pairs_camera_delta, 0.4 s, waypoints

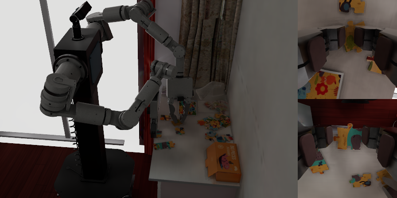R 32 195 1950, 0 82 57, 12 -57 82, 70. L 190 141 2045, 2 97 26, -100 4 -6, 28. Camera 1284, 0 -83 -56

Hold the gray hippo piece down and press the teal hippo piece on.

R: position x=-18 y=-2 z=+6 rotation rx=+0.1 ry=+1.5 rz=+1.2 grip=+31 | L: position x=+0 y=+0 z=+0 grip=-1
